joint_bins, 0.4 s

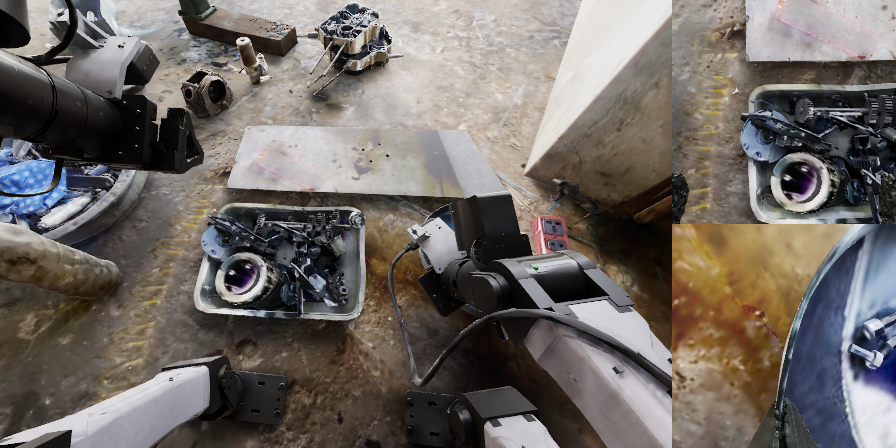R joints 13 61 38 -48 0 -24, 215 -150 76, 31 8 -95, 58 -81 13, 3. L joints 12 77 99 -84 5 11, 274 247 305, 46 1 -89, 0 -100 -1, 94. Camera 58 -7 557, 46 9 -88, 10 -99 -5

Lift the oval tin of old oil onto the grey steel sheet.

128 128 128 127 128 128 0 128 128 128 128 128 128 255
